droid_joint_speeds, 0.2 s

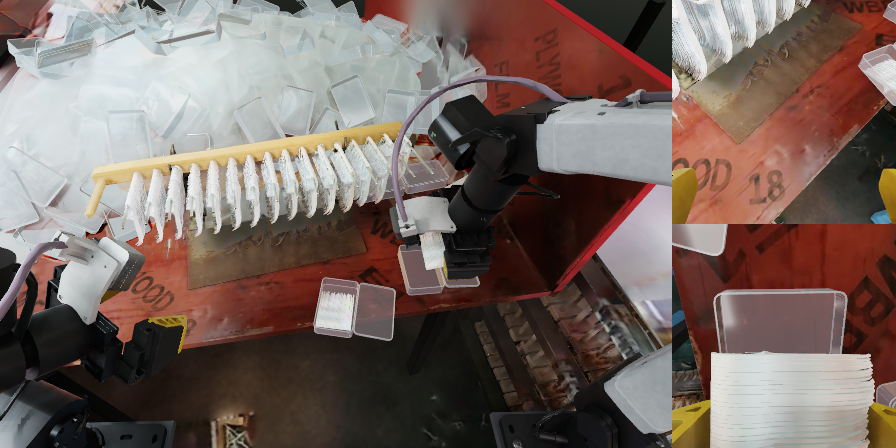R joints 27 87 57 -50 -2 -68, 259 -172 75, 14 11 -98, 99 8 15, 70. L joints -22 5 22 -53 11 8, 142 221 131, 67 -47 -58, -58 -82 0, 93. Camera -90 6 554, 64 -2 -77, -3 -100 1

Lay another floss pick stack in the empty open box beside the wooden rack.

[0.00, 0.03, -0.05, 0.06, 0.00, 0.01, 0.31, 0.00, 0.00, 0.00, 0.00, 0.00, 0.00, 0.00]
